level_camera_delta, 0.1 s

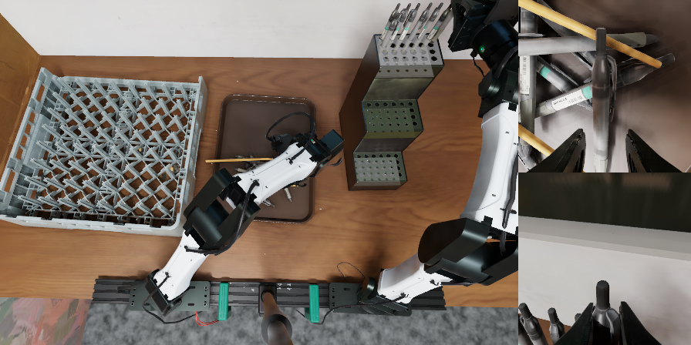R 369 458 499, -22 17 96, 97 0 22, 14. L 66 853 299, -21 95 22, 90 10 42, 25. Camera 906, -1 94 34, 100 1 0

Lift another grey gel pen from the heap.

R499504497499500500486 L503497503500500498499
